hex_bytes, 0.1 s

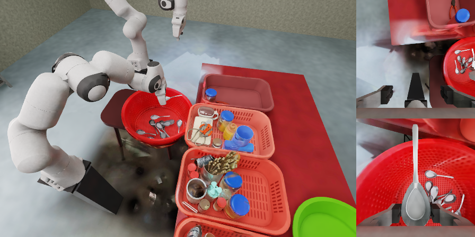R -93 860 833, 15 99 1, 11 -1 -99, 44. L 15 613 1203, 0 100 0, -28 0 -96, 78. Camera 926, 0 79 61, 100 0 0

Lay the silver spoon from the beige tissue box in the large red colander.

7937BB8E57F27F8826846800800800800800800000
